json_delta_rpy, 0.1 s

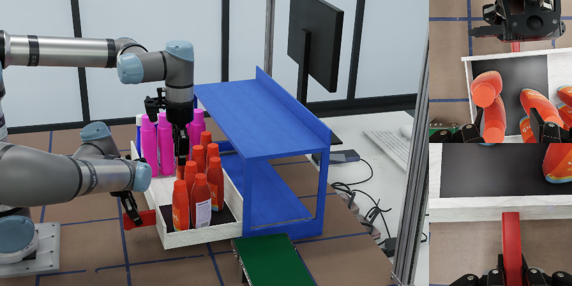R 358 355 66, 31 1 -95, 6 -100 0, 18. L 483 324 271, -2 0 -100, 1 100 0, 54. Camera 269 -1102 1005, 19 88 -43, 98 -21 0

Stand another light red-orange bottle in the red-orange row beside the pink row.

{"right": {"grip": 0.00}, "left": {"position": {"x": -0.3, "y": -0.9, "z": -1.2}}}
